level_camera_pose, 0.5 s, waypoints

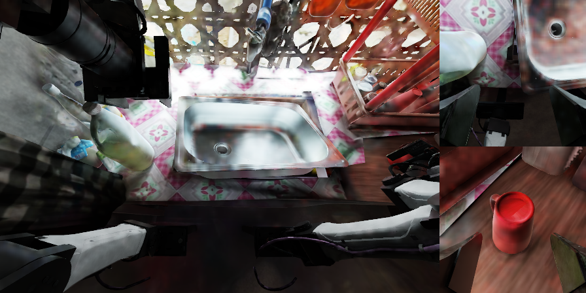R 654 473 178, 80 19 57, 58 -5 -81, 86. L -151 248 223, -1 88 48, 100 0 3, 87. Camera 558, 0 90 43, 100 -1 0
R664618294580519557558495419086 L462562306499588548600500503087

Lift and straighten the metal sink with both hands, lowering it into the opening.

R655603295560547564578483440087 L463568311496590543600503504087
